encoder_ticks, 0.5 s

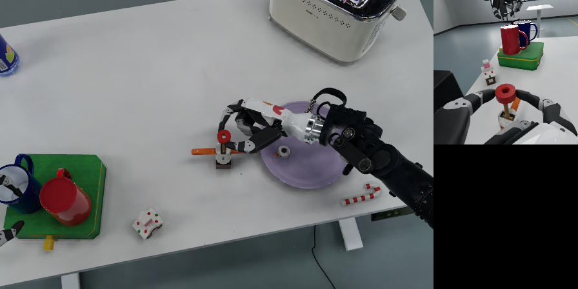R joints 63 -20 -8 42 -22 25 28, 482 -64 131, -26 95 -17, 96 25 -11, 25, tips -8 108 204, -9 157 208, -16 119 145, -37 124 145, -55 128 144. L joints -44 75 -19 -88 68 -2 -24, 393 308 184, -5 -62 -78, 98 -19 8, 44, tips -16 112 185, -12 183 187, 1 134 131, 21 141 129, 39 150 128. Camera 148 9 948, 37 -7 -93, -18 -98 0
2765,1817,1959,2522,1793,2335,2369,25,-8,108,204,-9,157,208,-16,119,145,-37,124,145,-55,128,144,1548,2906,1830,1042,2824,2029,1776,44,-16,112,185,-12,183,187,1,134,131,21,141,129,39,150,128

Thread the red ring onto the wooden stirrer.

2734,1870,1949,2429,1774,2357,2414,0,-8,108,204,-9,157,208,-16,119,145,-37,124,145,-55,128,144,1548,2906,1830,1042,2824,2029,1776,50,-16,113,185,-12,183,187,1,134,131,21,141,129,39,150,128
